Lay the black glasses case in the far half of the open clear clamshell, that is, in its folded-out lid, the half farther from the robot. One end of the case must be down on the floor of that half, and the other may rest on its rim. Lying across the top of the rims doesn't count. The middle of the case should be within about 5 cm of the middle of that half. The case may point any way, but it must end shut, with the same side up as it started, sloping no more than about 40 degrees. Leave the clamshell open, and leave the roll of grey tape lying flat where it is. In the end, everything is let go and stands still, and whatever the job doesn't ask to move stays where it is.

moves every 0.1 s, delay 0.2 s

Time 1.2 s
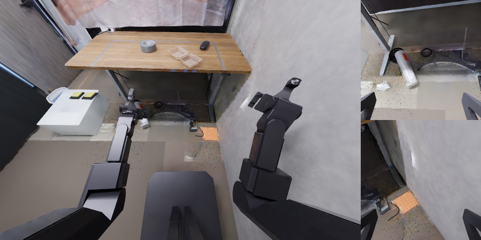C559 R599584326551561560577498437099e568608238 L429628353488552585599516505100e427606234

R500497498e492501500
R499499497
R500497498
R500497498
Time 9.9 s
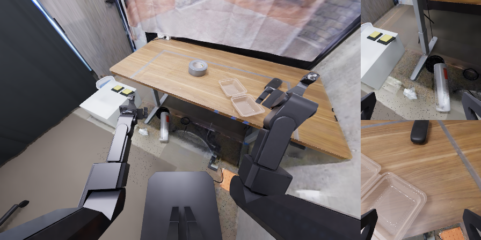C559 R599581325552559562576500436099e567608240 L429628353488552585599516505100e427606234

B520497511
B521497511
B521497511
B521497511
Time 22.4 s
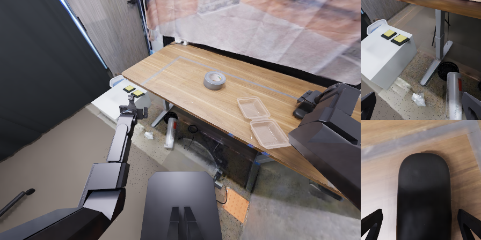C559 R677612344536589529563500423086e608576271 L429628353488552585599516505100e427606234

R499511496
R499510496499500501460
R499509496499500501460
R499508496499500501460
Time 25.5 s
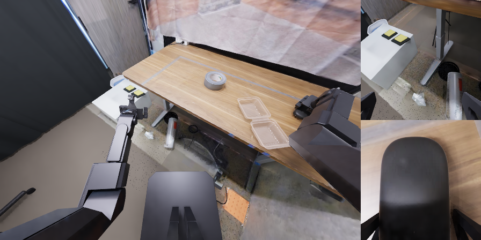C559 R677618341535590527563499423075e608577269 L429628353488552585599516505100e427606234

R500495504
R500496503
R500496503
R500496503
R500497503
R499498502
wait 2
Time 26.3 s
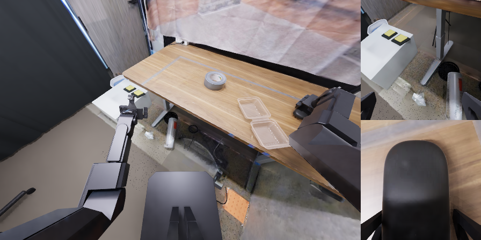C559 R677616342535589528563500423075e608577269 L429628353488552585599516505100e427606234

hold
hold
hold
R500501500500500500460
R500501499500500500460
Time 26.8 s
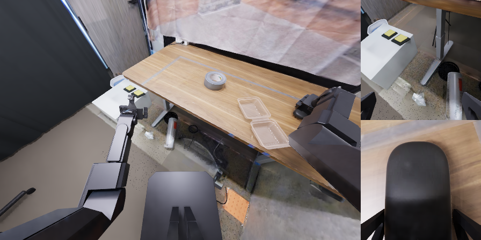C559 R677616342535589528563500423075e608577269 L429628353488552585599516505100e427606234

R500501499499500500460
R501501499500500500460
R500501500500500500460
hold
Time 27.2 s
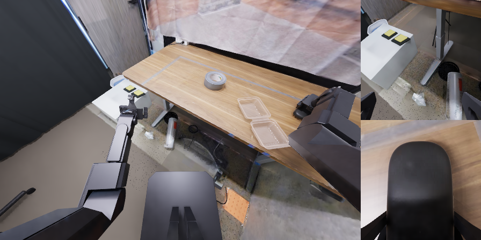C559 R677616342535589528563500423064e608577269 L429628353488552585599516505100e427606234

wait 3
R500492500
R500482500
R502468501501499498490
R504458503503498497490
R504454504505495497490
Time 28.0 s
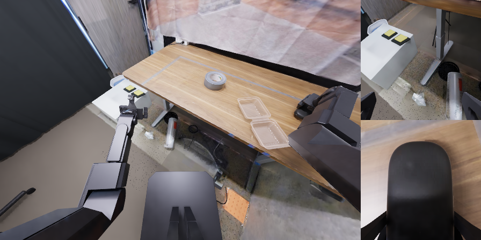C559 R676611341533591527564500423064e608577270 L429628353488552585599516505100e427606234

R505454503505493496490
R508467501504496496490
R510480498503500497490
R508489498
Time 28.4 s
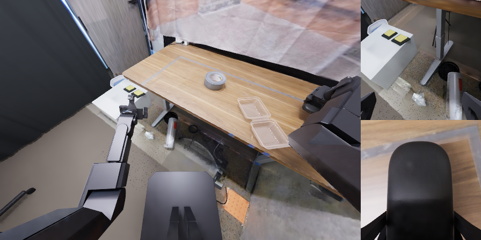C559 R675600343532589533570502428064e608577269 L429628353488552585599516505100e427606234

R506491499
R506491499
R506491499
R506491499
R504493499
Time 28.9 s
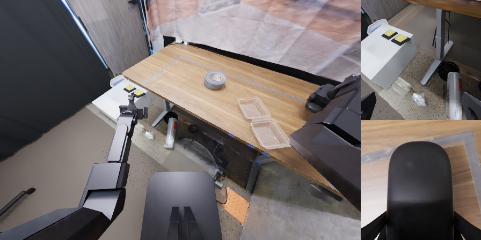C559 R676600342532589533570502428064e609576269 L429628353488552585599516505100e427606234

R501496500
hold
hold
hold
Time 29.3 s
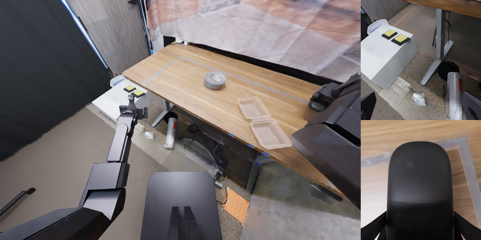C559 R676596343533588535570502429064e608578268 L429628353488552585599516505100e427606234

R485500502502495499490
R470499504504490498490
R467504502503490497490
R462514501502490499490
R463508500504489499490
R463504499505489498490
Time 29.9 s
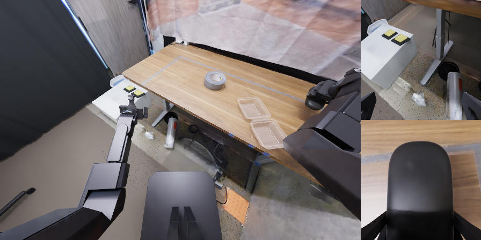C559 R664595345529584546581504441064e603583266 L429628353488552585599516505100e427606234

R462505499504490498490
R460506500504489499490
R460506500504488499490
R462507499503489498490
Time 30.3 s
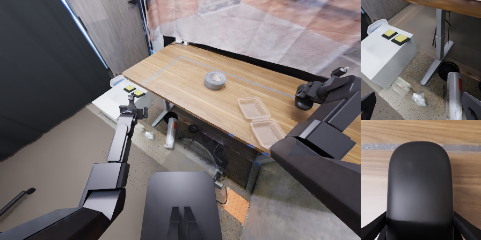C559 R651593347524580556589506454064e597590262 L429628353488552585599516505100e427606234

R461507499504489498490e489514482
R460507500504488499490e491513481
R460508499502488497490
R459506502503488499490
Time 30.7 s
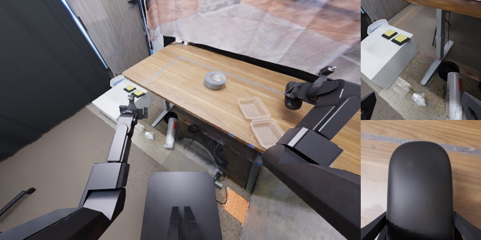C559 R635592347515574565596505472064e592595257 L429628353488552585599516505100e427606234

R457507502504487499490
R459508500503488498490e494509482
R458509499503488498490e496508481
R459508500503487497490
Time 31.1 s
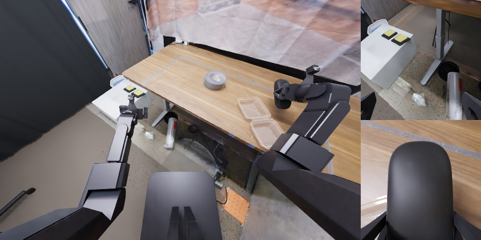C559 R619592349505569572599504490064e589598253 L429628353488552585599516505100e427606234

R460510500503488499490
R458515501503488500490
R459519500503488500490e494507484
R474516497500493500490e499504486
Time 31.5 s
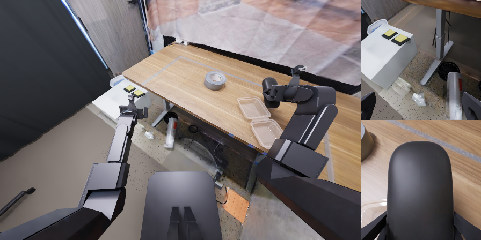C559 R605592351494563577600501507064e588600249 L429628353488552585599516505100e427606234

R487523495498497499490
R492525497500498500490
R492533495497498500490
R492534495496499501490
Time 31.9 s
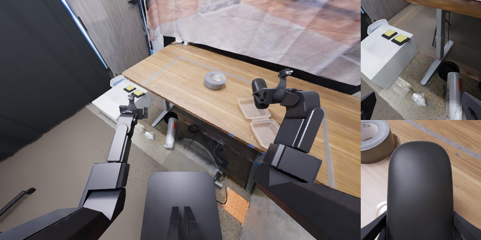C559 R599596352490560579599499513064e587601245 L429628353488552585599516505100e427606234

R491529496497499502490
R492525496497499502490
R495523495497499501490
R496523495497500501490
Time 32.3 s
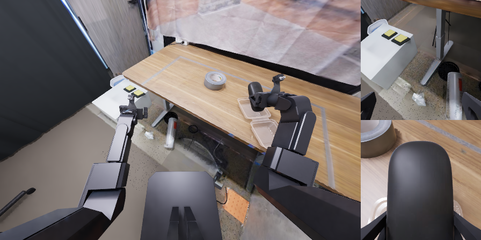C559 R598601352489560579599499515064e587602243 L429628353488552585599516505100e427606234

R497524495496500501490
R496524495496500501490
R496523495496500501490
R495522494497500502490
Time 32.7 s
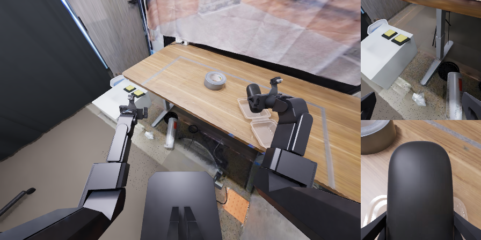C559 R598604352489560579599498514064e587602243 L429628353488552585599516505100e427606234

R495519495497500502490
R496517495496500501490
R496515495497500501490
R496514495497500501490
